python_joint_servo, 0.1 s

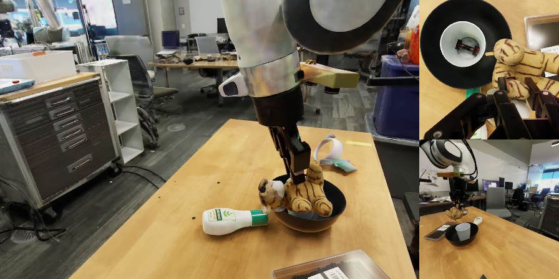R joints 6 7 0 -128 -7 120 -21, 465 23 174, -25 -13 -96, -51 86 2, 23. Camera 425 440 433, 41 -81 -42, -90 -43 -5
arm.servo_j([0.101, 0.129, -0.006, -2.232, -0.129, 2.101, -0.364])
arm.gripper.move(0.023)

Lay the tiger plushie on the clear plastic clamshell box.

arm.servo_j([0.165, -0.019, 0.056, -2.460, -0.139, 2.198, -0.297])
arm.gripper.move(0.000)
